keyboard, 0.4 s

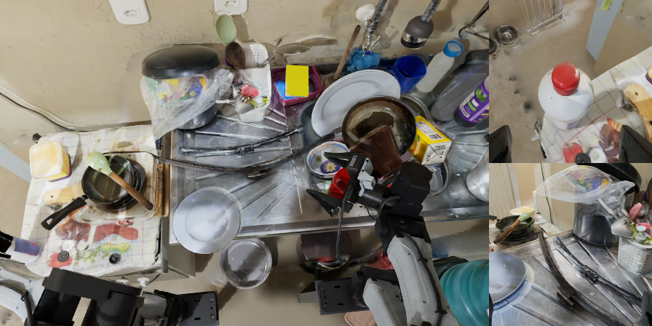R 164 689 269, -87 13 47, 47 -1 88, 97. L -603 725 112, -67 66 34, 45 -1 90, 70. Camera 884, -1 92 40, 100 1 0

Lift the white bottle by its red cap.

R> d1 r1 s4 i1 q1 j1 L> x1
